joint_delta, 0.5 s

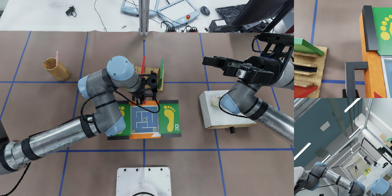R joints 49 -68 97 38 113 84, 391 -175 514, -1 97 23, 74 16 -65, 87. L joints -32 -137 -86 -105 -113 16, 464 -3 124, 8 -24 -97, -100 -2 -7, 15. Camera 191 -3 820, 35 -2 -94, -2 -100 2

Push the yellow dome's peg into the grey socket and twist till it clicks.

R500500500500500500501 L505502501514506494485
